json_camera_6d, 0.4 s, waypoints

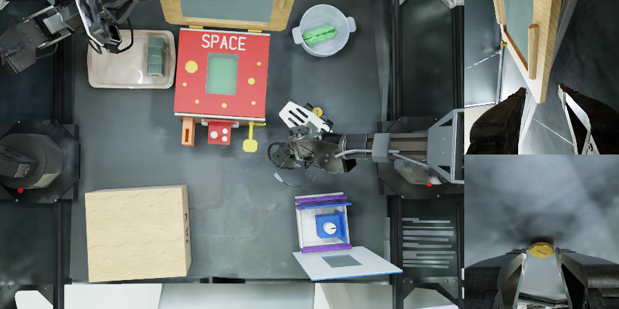R 215 -104 872, 33 -39 86, -76 -64 0, 27. L -171 -311 611, 92 -37 -13, -32 -90 30, 35. Camera 886, 2 -3 -100
{"right": {"position": [0.215, -0.104, 0.872], "rotation": [-0.556, 0.658, 0.507, -0.764, -0.645, -0.002], "gripper": 0.027}, "left": {"position": [-0.171, -0.311, 0.611], "rotation": [0.230, 0.229, 0.946, -0.323, -0.899, 0.296], "gripper": 0.035}}

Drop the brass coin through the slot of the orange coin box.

{"right": {"position": [0.151, -0.060, 0.771], "rotation": [-0.759, 0.626, 0.179, -0.651, -0.740, -0.169], "gripper": 0.016}, "left": {"position": [-0.171, -0.311, 0.611], "rotation": [0.230, 0.228, 0.946, -0.324, -0.899, 0.295], "gripper": 0.035}}
